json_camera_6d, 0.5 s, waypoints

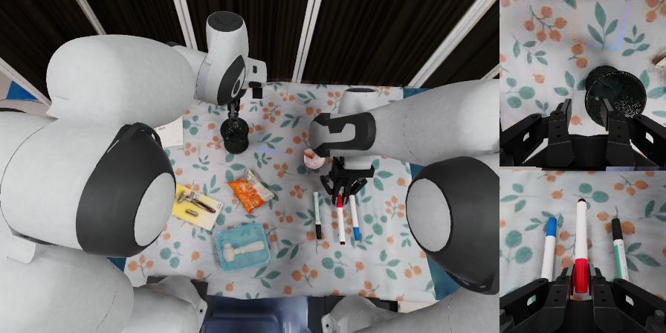R 267 98 854, 1 85 52, -100 0 3, 15. L -45 -167 865, 1 36 93, -1 93 -36, 36. Camera 890, -2 -35 -94
{"right": {"position": [0.267, 0.098, 0.854], "rotation": [-0.027, 0.524, -0.851, -1.000, -0.003, 0.031], "gripper": 0.015}, "left": {"position": [-0.045, -0.167, 0.865], "rotation": [1.000, 0.007, -0.011, -0.011, 0.934, -0.356], "gripper": 0.036}}

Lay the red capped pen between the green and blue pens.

{"right": {"position": [0.264, 0.093, 0.882], "rotation": [-0.012, 0.546, -0.837, -1.000, -0.002, 0.013], "gripper": 0.000}, "left": {"position": [-0.045, -0.167, 0.865], "rotation": [1.000, 0.007, -0.013, -0.012, 0.934, -0.356], "gripper": 0.036}}
